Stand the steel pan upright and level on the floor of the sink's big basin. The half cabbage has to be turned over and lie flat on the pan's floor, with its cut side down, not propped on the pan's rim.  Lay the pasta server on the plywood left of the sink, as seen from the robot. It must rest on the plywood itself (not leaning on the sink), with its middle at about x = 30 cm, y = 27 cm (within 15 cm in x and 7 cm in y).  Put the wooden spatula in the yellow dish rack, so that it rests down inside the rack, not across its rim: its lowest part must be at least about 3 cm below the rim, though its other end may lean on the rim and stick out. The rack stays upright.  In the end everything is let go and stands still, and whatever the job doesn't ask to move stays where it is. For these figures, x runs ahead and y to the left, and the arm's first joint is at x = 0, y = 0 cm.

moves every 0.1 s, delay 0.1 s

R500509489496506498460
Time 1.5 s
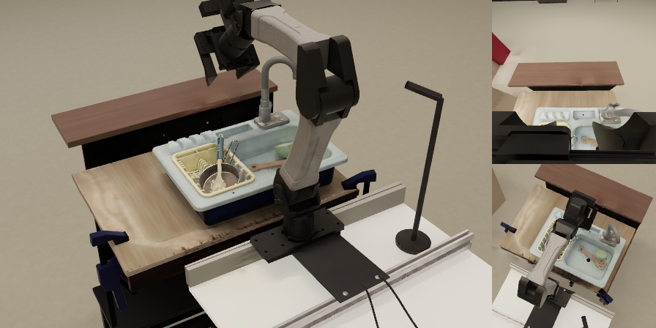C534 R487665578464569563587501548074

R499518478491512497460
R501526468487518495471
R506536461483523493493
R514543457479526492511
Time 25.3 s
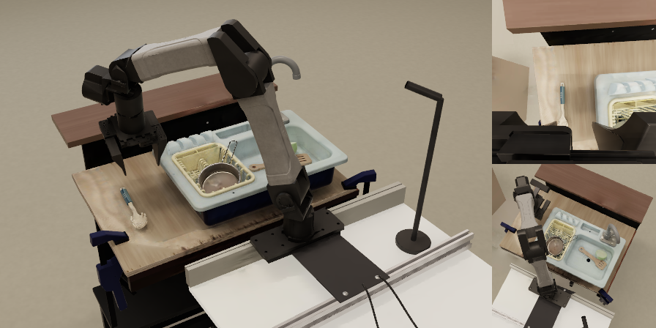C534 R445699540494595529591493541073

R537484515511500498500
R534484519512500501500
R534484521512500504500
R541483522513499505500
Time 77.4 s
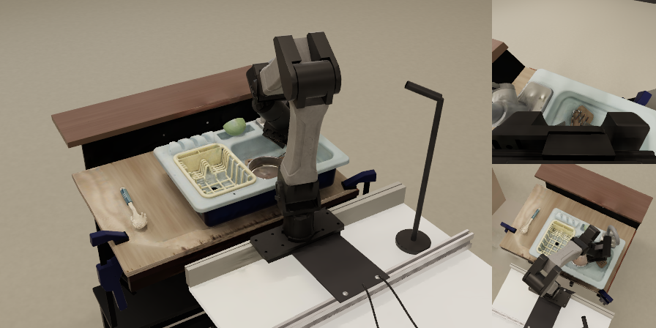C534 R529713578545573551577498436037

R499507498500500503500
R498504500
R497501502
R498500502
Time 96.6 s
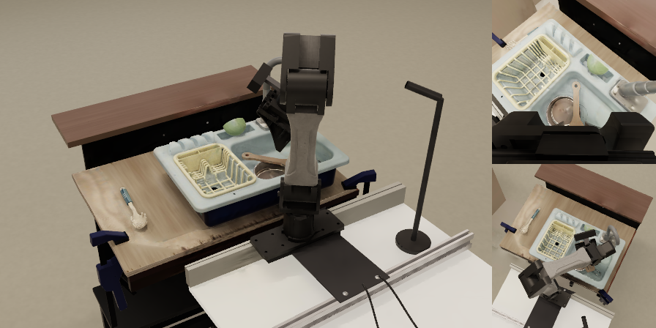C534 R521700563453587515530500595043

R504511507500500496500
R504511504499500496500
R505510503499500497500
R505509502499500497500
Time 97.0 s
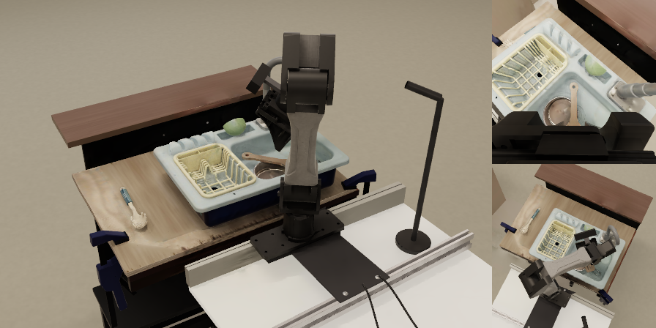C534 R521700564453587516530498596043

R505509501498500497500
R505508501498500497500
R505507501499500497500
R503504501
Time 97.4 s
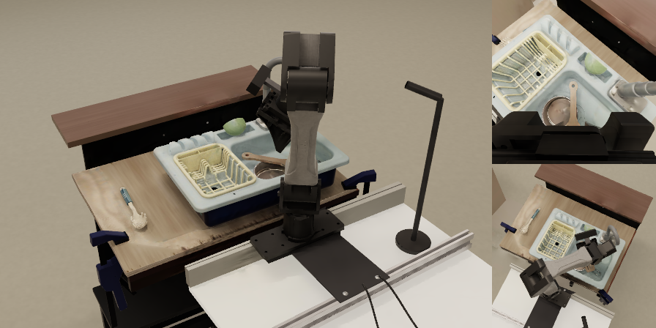C534 R522702564454588515530499595043

R502502501
hold
hold
hold
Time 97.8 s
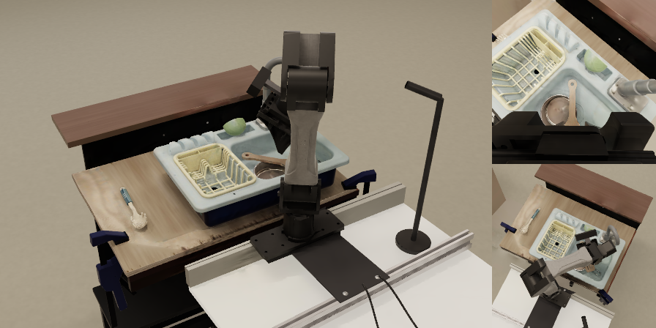C534 R522702565456589515530498595043

hold
R496509503
R493516506
R492521508
R495515508
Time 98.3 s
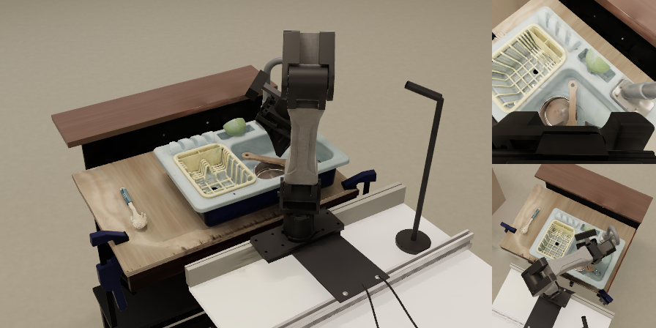C534 R521706565456589513528499596043

R497511509502502501500
R497509507502502501500
R496509505
R495509503
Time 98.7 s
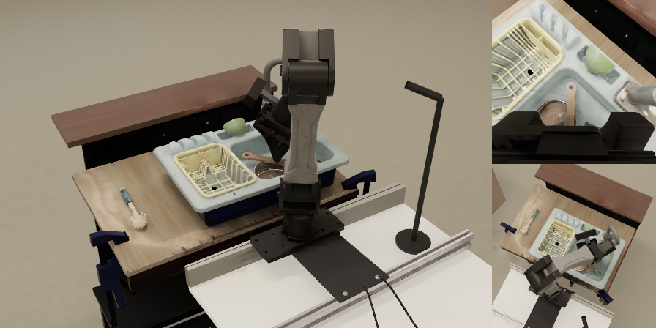C534 R520710566456589514528499596043

R496508503499502501500
R497506503
R498504500498501501500
R498503496
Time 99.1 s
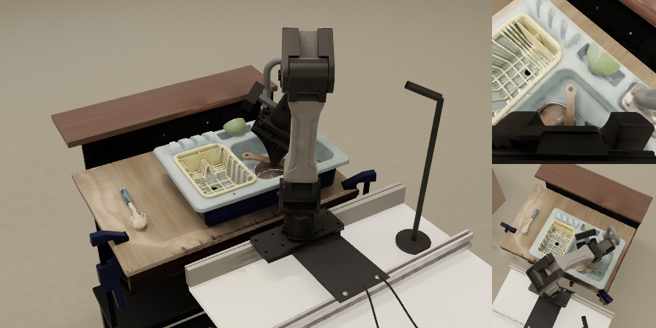C534 R519713567456589513528500596043

R498502496
R498501496
R498499499
R499498500
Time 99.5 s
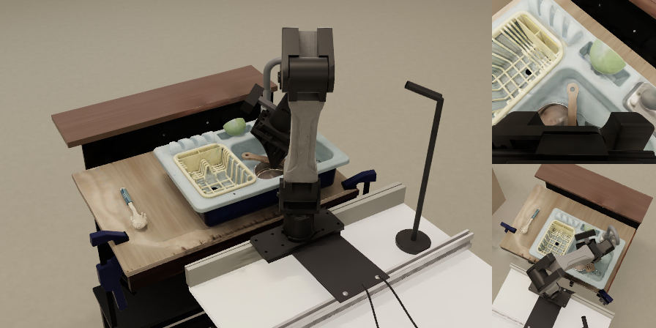C534 R519714566455589512528501596043

R499498500
R499498500
hold
hold
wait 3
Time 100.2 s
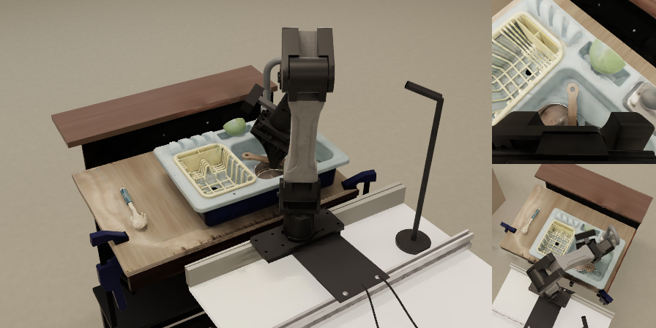C534 R519714565455589512529502596043

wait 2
R499499500500500500460
R499499500500500500460
R499499500500500500471
R500499501500500500483
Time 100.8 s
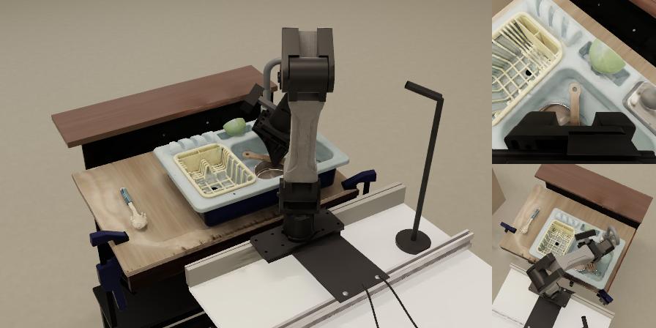C534 R518714565455589512529502596018

R500499501500500500483
R500499501500500500483
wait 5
R499491499
R499483497
R500471494500501500490
R502463492500503500490
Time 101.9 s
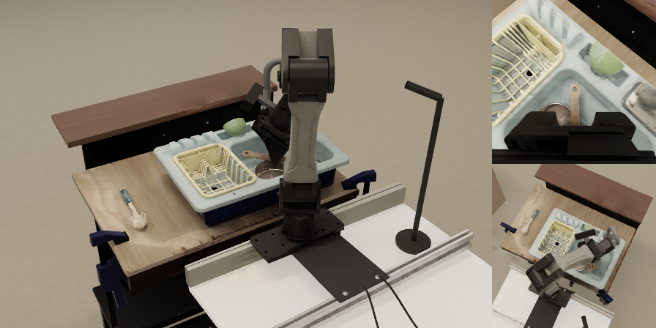C534 R518712566455589512529501596018

R496458481499505497490
R489458470497507494490
R480459456495508490490
R476461450494510486490
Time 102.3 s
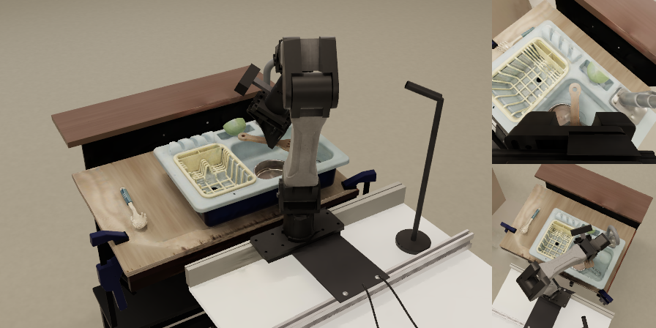C534 R514699563457588518531495595018

R478471451494512485490
R483481456494514485490
R491489464494516486490
R489499470492516488490
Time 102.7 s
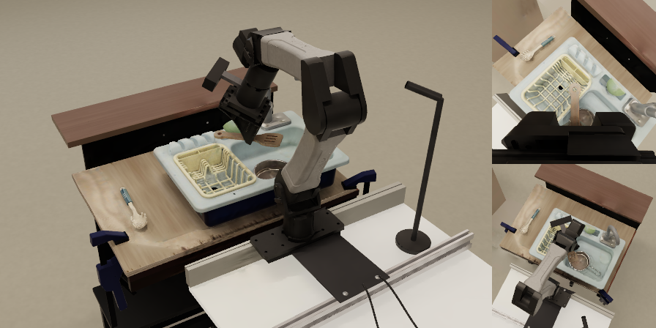C534 R502689549465592517530494595018

R484505474492516490490
R480510477491516491490
R481521482490515489490
R485526488491514489490
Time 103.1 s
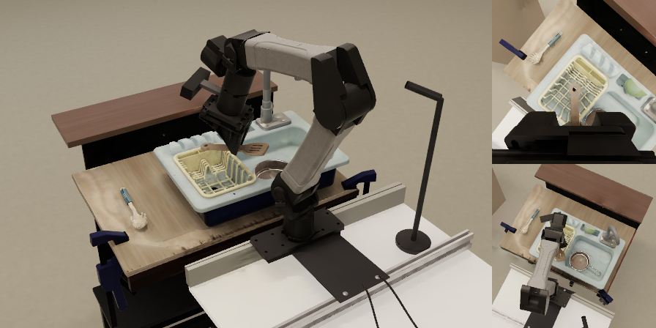C534 R494690539474596512537499593018

R490523495494511491490
R495524502497509492490
R499525505498506492490
R502526505498504491490
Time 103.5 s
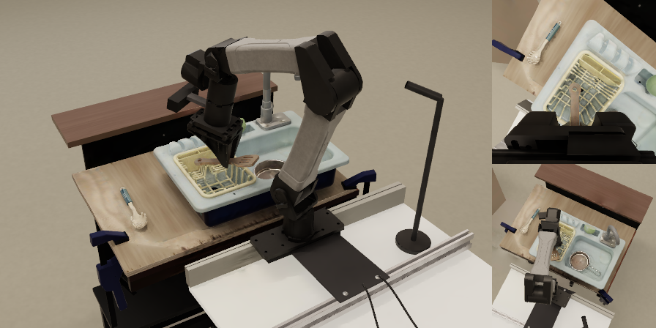C534 R491696536483598505545503589018

R503525503498502491490
R503522503499501492490
R503520503499501493490
R504519503499501494490
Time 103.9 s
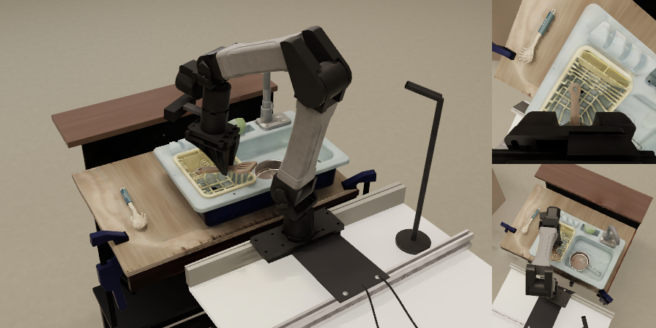C534 R490701536489599502546503589018

R504518503499501494490
R505518503500500494490
R505517503500500494490
R505514502500500494490
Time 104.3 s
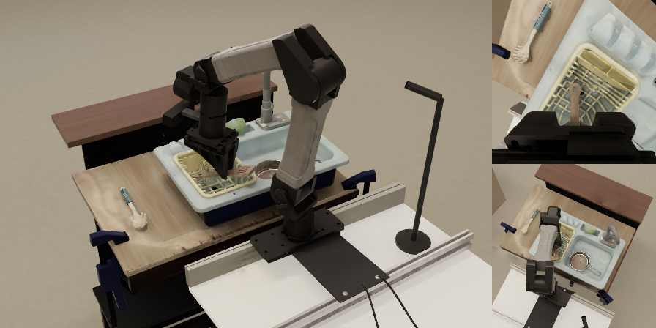C534 R490704536492600501547503588018

R505511502500500495490
R504509502501501496490
R504509502501501496490
R504509502501500496490
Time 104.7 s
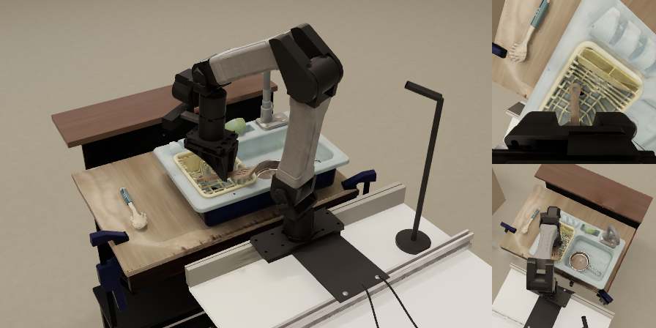C534 R490705536494600500547503588018

R504508502500500497490
R503505501
R502502501
hold
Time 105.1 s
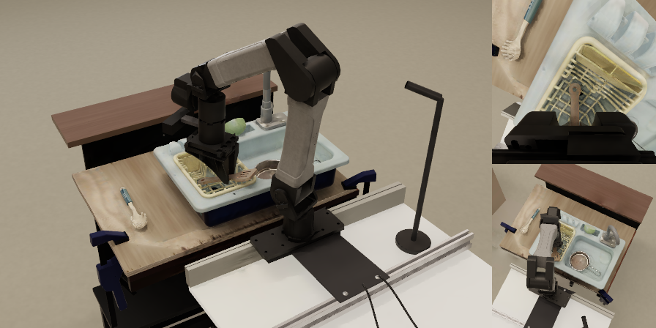C534 R491707537496600501547501588018

hold
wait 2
R500499500500500500540
R500499500500500500540
R500485499500500501540
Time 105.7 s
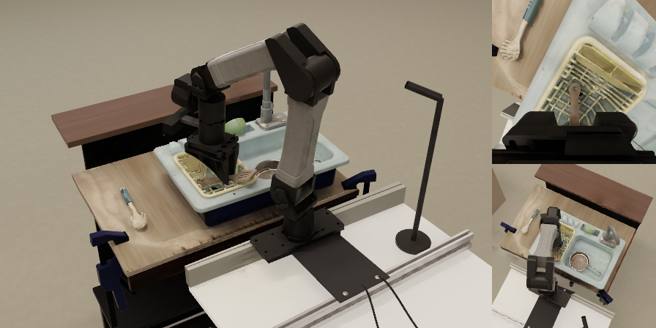C534 R491707537496600501547501588031

R501472498501501501528
R500463505502503504508
R498457512504504508506
R499462518507507514500
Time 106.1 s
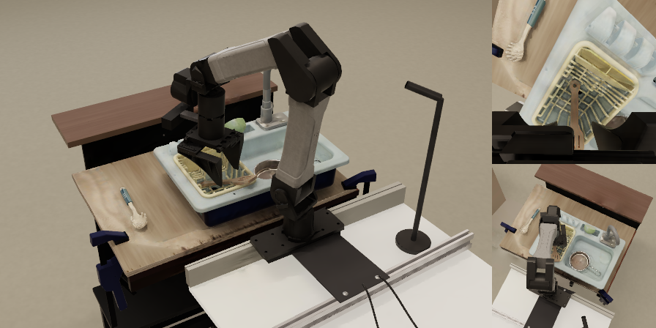C534 R490703538495600502548500588071

R502469519509509517500
R502476519510508520500
R497480520512507523500
R494485521513506524500
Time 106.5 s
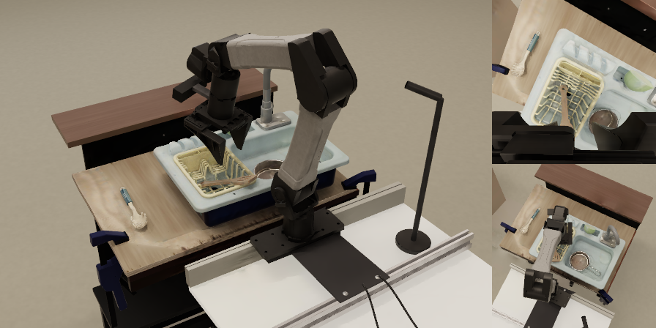C534 R492694545482597515558498582071

R492486522514506524500
R490485524516506524500
R489483526518506524500
R489482527519506524500
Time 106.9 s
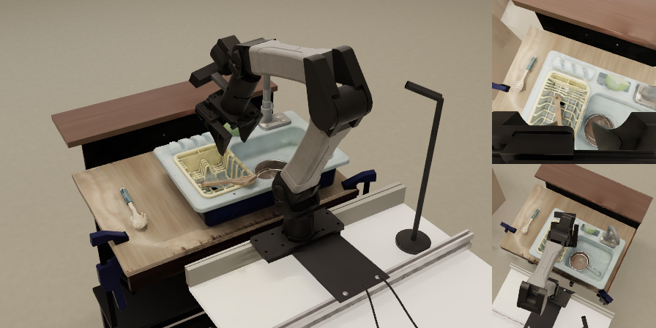C534 R493693551466589530566500575071

R489481528519507524500
R489480528520507524500
R490479528521508523500
R490477529522508523500
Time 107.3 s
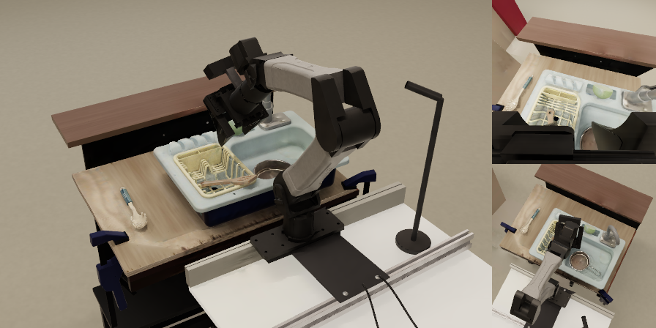C534 R493691559453572551573500568071

R491475529522508523500
R492473530523509522500
R493472530524509521500
R494473531525509520500
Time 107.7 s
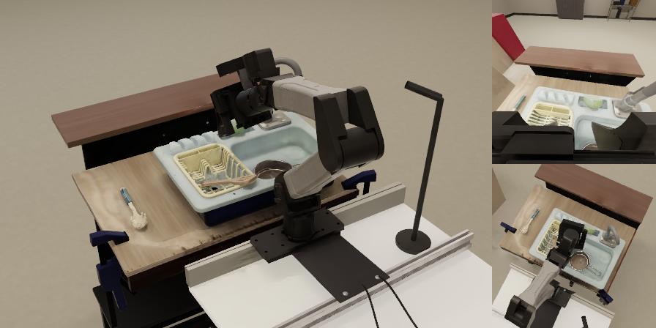C534 R492690565449555566579500561071

R498474532526511520500
R503482533525512517500
R508488533524513515500
R510494527518511511500
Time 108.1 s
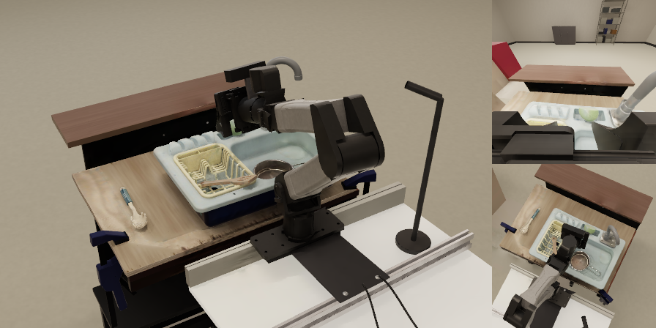C534 R492690572449534579584501555071

R510496520512508507500
R508495514508506505500
R506493511506504504500
R506498508504503503500
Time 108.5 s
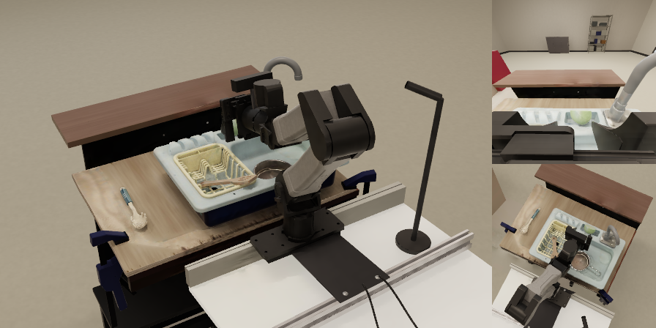C534 R494694577453526585588500548071

R506503505501503502500
R505504504
R504504503
R504504503500502501500
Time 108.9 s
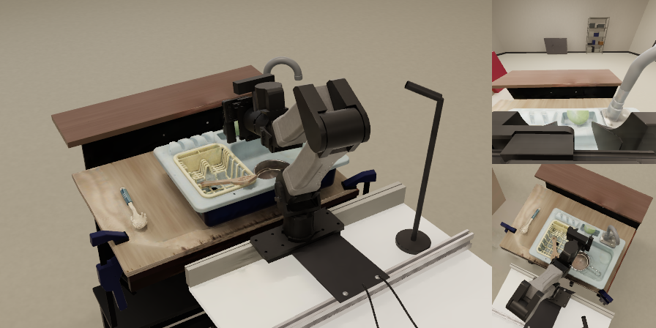C534 R496696578455525586589500546071

R503504503
R502501503
R502499502
R502497502
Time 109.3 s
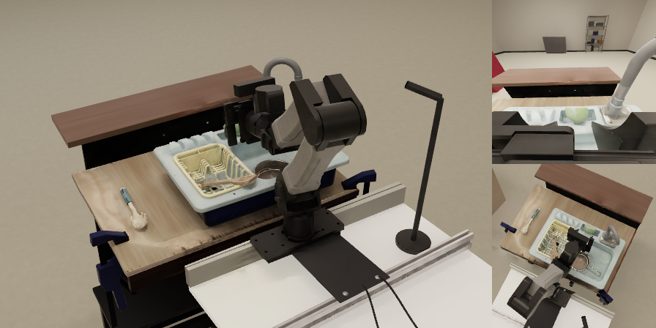C534 R496698578456526586589500546071

R502496502
R502497502
R502497501
R501497501
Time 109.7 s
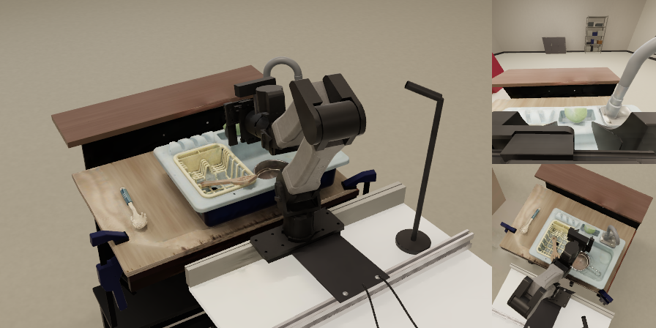C534 R497698579456526586589500545071

hold
hold
R499499499
hold
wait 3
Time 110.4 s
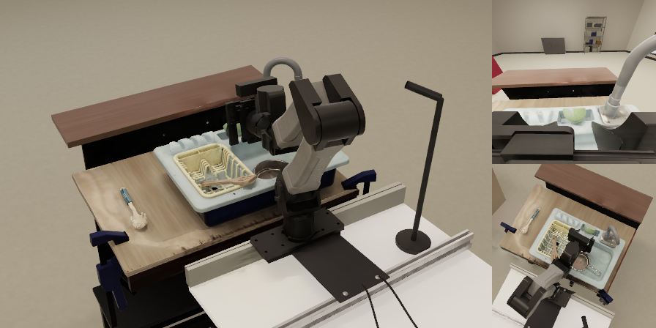C534 R497698579457525587590501544071

hold
R495497509502499501500
R491496516503499501500
R489496521503499501500
R489491520504499501500
R488483522507498502500
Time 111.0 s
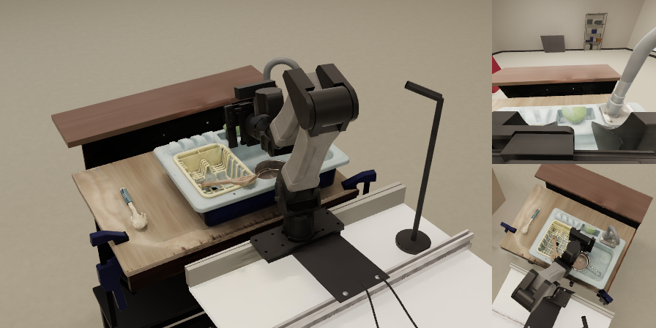C534 R497702581457528586590501544071

R488482522507498502500
R488488520505498502500
R488491517503498501500
R488491516503498501500
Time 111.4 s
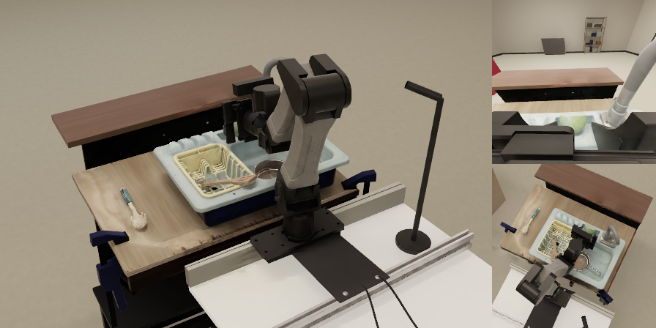C534 R495701585457525587590501544071

R489491514503498501500
R491494512501498500500
R492497509
R492497508
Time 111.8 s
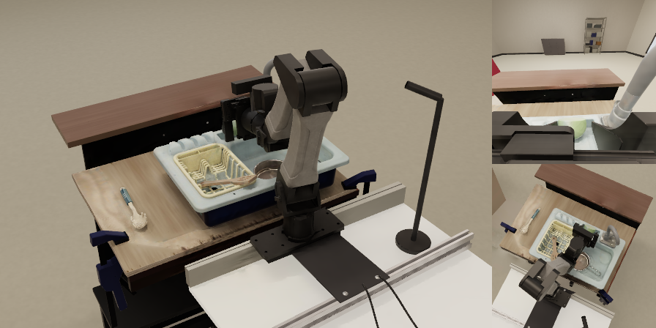C534 R495700587457524587590501544071

R492498506
R493496506
R493495507
R493495507
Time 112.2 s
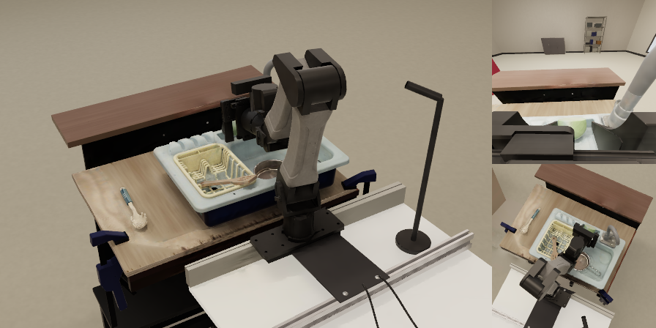C534 R495701587457525587590501544071

R492495506
R494494505
R495495504
R497498501
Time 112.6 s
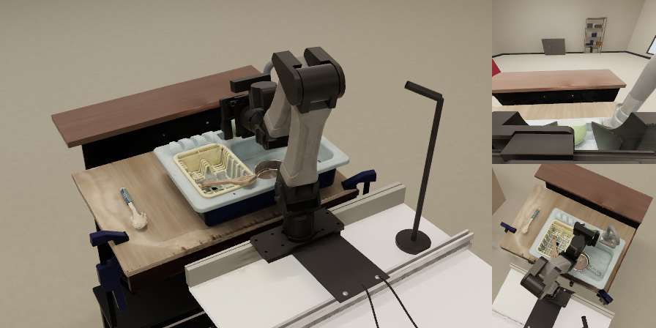C534 R494700589456524587589501545071

R498501500
R500502499
hold
hold
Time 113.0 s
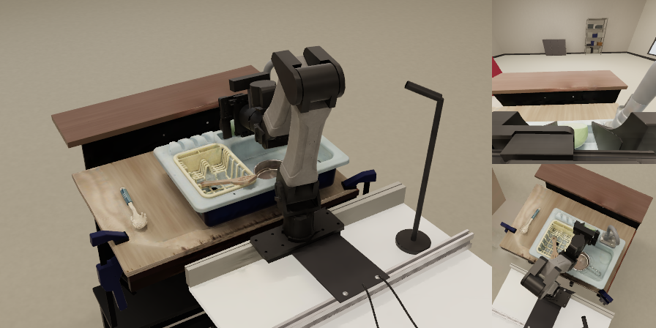C534 R493700589456524586589501545071

hold
R500501500499500500466
R500501500499500500466
R500501500499500500480
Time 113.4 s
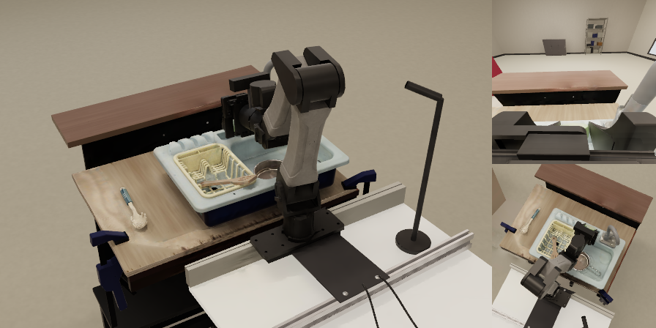C534 R493700589456524586589501546054

R500501500499500500488
R500501500499500500488
R500501500499500500488
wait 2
R501502499
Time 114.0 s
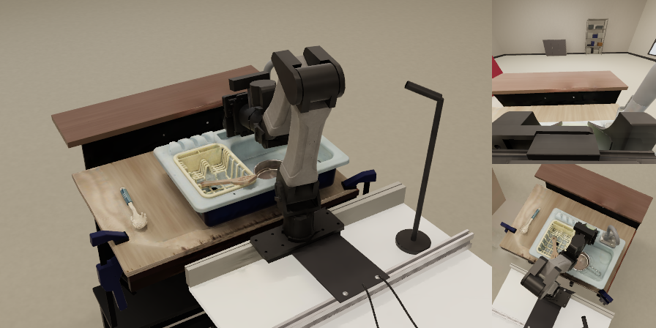C534 R493699589455523586589501546049

R501502499
R501502499
R501502499
hold
hold
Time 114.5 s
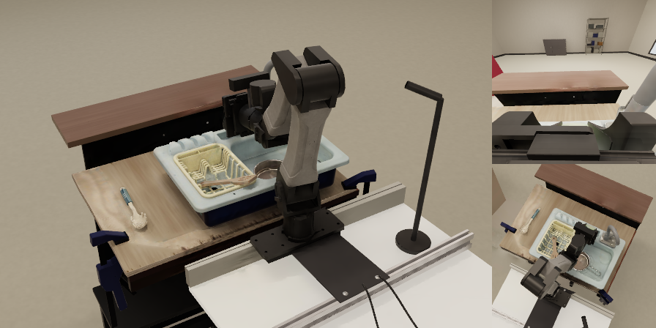C534 R493700589455524586589501546049

R501490498
R502480497499501499490
R504479493494500497490
R507483490490500494490
R511499484482499490490
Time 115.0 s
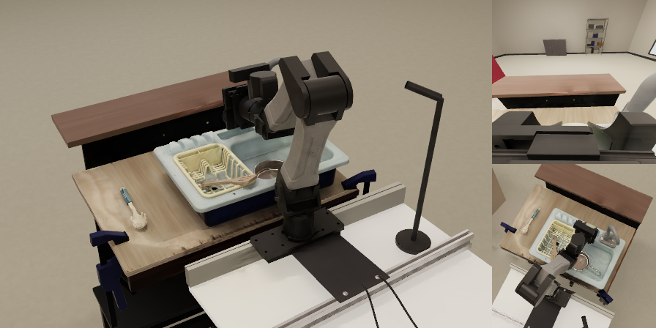C534 R493692589455524586589501546049

R513514476476497487490
R516522471472496484490
R519523468471496483490
R520521467471496482490
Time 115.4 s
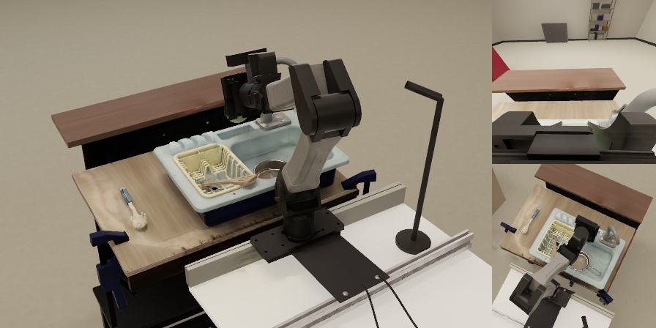C534 R494690585456543579588501548049

R520518466472496482490
R521517466472496482490
R522519467471496482490
R523521466471497481490
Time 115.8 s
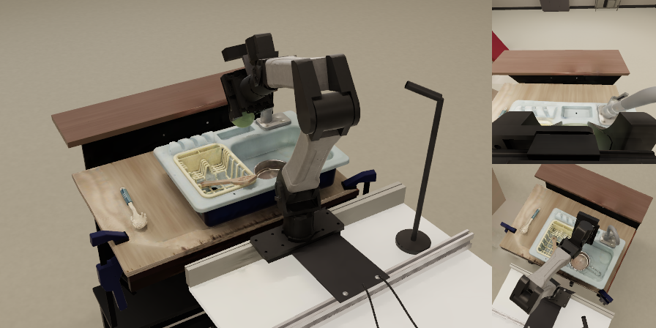C534 R498690578461566564586501551049

R524519466472497481490
R525516467473497480490
R525513469474497480490
R526512471474497479490
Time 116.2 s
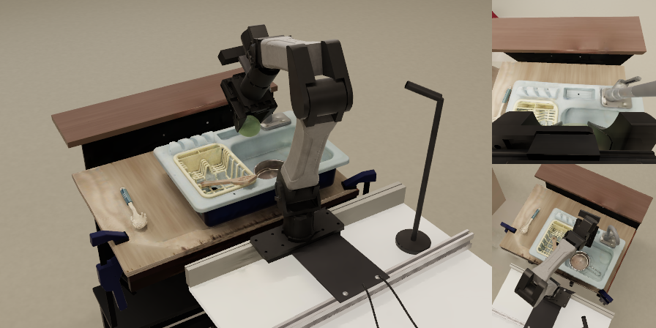C534 R502693570469585542584504554049

R527512471475498479490
R527512473475498479490
R527511473475498479490
R526510476475499480490
